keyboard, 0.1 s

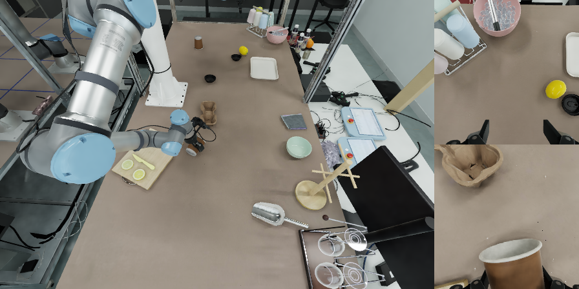R -118 889 606, 14 98 16, 77 0 -64, 78. L 202 644 1836, 15 99 1, -3 1 -100, 87. Camera 914, 1 82 57, 100 -1 0

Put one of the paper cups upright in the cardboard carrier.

R> e4 x1
